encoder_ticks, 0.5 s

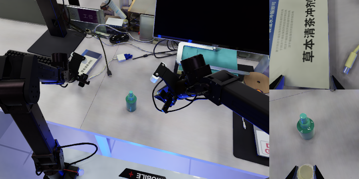R joints 37 87 69 -31 -22 -27, 287 -4 167, 22 66 -72, 95 -31 0, 20. L joints 15 99 49 5 9 27, 425 390 23, 67 2 -74, -19 -96 -20, 56. Camera -121 0 725, 59 12 -80, 20 -98 0
2470,3038,2833,1694,1795,1739,20,2221,3173,2610,2105,2153,2351,56

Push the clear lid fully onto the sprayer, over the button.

2470,3040,2833,1693,1787,1736,0,2223,3181,2601,2070,2146,2338,56
